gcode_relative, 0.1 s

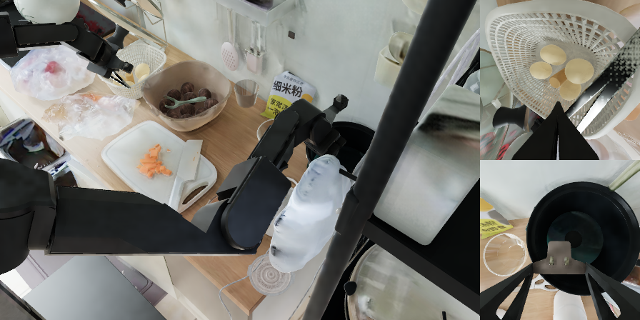R 655 -323 156, 47 -7 -88, -13 -99 1, 79. L 532 375 93, 46 20 -86, -84 -20 -50, 0. Camera 13 -628 940, 47 42 -78, 67 -74 0

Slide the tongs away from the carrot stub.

T1 G91 G1 X0.8 Y-3.6 Z-0.3 A-0.1 B0.0 C-0.4 S59.9
T2 G91 G1 X0.1 Y-0.3 Z0.5
